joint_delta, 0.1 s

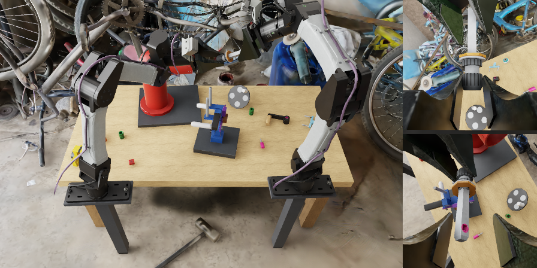R joints 16 84 98 -61 -38 -26, 304 -148 780, 34 74 -57, 87 -49 -12, 59. L joints -36 107 69 55 60 16, 321 -74 745, -12 -98 14, -87 3 -50, 28. Camera -578 26 1402, 66 -3 -75, -4 -100 0

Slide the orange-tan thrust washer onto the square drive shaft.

R454492574370442435501 L502501500497492500472
